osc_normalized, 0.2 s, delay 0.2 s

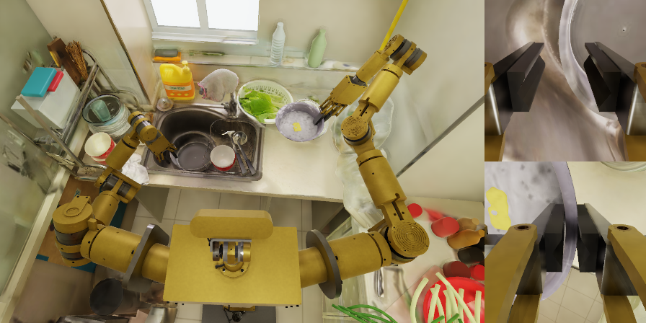R 527 -313 450, -7 38 -92, 16 -91 -38, 8. L 509 351 143, 10 -11 -99, 65 -74 15, 33. Camera -154 -27 1359, 47 2 -88, 3 -100 -1

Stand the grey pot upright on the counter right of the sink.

[0.000, 0.000, 0.000, 0.000, 0.000, 0.000, 1.00, 0.008, -0.017, -0.129, -0.005, -0.007, 0.027, 0.26]
